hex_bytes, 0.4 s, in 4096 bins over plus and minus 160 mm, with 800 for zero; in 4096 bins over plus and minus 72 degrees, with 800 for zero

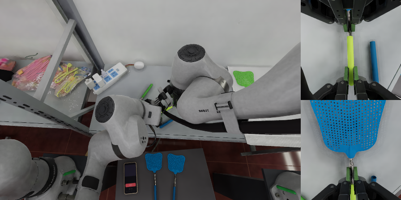R 105 618 266, 2 100 1, 52 0 -85, 9. L 19 620 214, 43 87 26, 52 0 -85, 12. Camera 654, -3 91 42, 100 3 0

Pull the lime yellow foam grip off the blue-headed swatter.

9C47FF7D5800800800FF47E47F280A7F57FD7FAFF4
